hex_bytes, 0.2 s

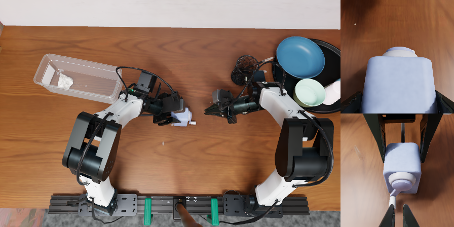R 143 785 280, -87 49 -2, 1 5 100, 6. L 35 827 286, 76 65 -3, -2 -1 -100, 57. Camera 895, 1 94 33, 100 -1 0

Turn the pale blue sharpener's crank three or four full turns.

8087FE8048127EF7F6F1A800800800800800800D3F
